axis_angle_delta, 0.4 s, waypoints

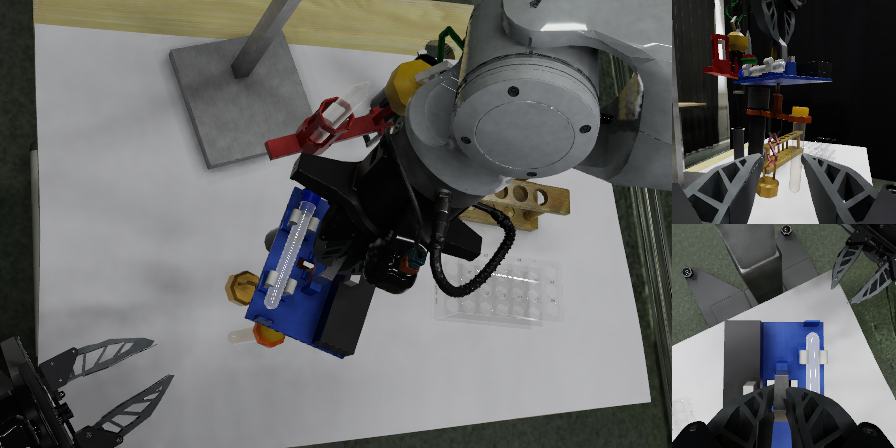R 270 -49 324, -23 11 -97, 43 90 0, 10. L 202 84 194, 41 -91 10, -91 -41 -2, 28. Camera 149 203 924, 22 -38 -90, -10 -93 37

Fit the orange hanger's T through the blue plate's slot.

right position: 1.4 5.0 -1.3; rotation: 0.20 0.07 -0.98 19.2; gripper: 0.0
left position: 0.0 0.0 0.0; rotation: 0.15 0.78 0.60 0.1; gripper: 3.0
